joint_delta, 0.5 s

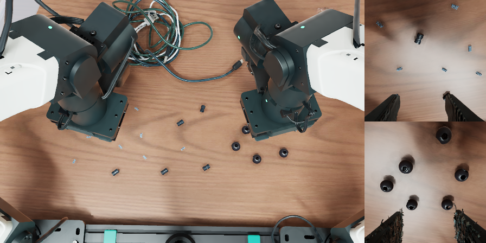R joints 31 86 49 -55 0 14, 192 -140 75, -2 -2 -100, 29 -96 1, 43. L joints -33 83 48 -56 0 -17, 185 140 77, -1 2 -100, -27 -96 -2, 43. Camera -8 -9 685, 32 2 -95, 3 -100 -1

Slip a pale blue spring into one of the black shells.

R503504513503494504499 L497501503508505498499
